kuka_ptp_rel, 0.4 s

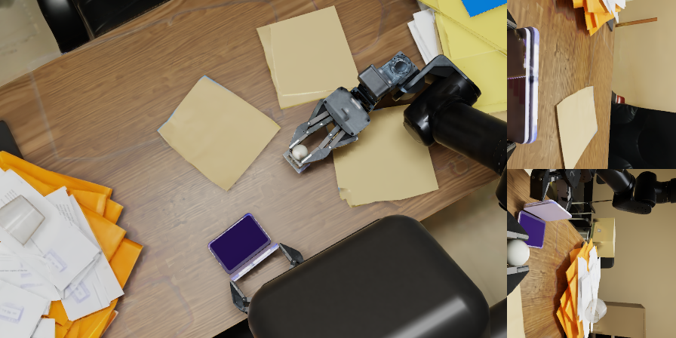R joints -15 -29 45 -47 -37 -46 86, 302 -124 99, -19 97 -11, 98 20 2, 25. L joints 3 19 -89 -76 17 -35 88, 179 36 45, 94 14 -31, 15 -99 1, 97. Camera 159 48 1157, 14 -8 -99, -48 -88 0

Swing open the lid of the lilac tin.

R: GRIP(11.9)
L: PTP_REL {A1 0.47, A2 0.05, A3 0.80, A4 0.06, A5 -0.50, A6 0.13, A7 -0.50}
L: GRIP(90.5)
